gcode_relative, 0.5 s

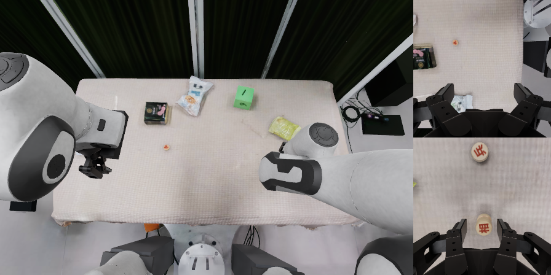R 410 -260 37, 0 0 -100, -100 -4 0, 44. L 330 253 317, 1 0 -100, -100 0 -1, 85. Camera 192 1 853, 35 3 -94, 9 -100 0

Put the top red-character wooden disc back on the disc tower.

T1 G91 G1 X-0.2 Y0.5 Z-0.2
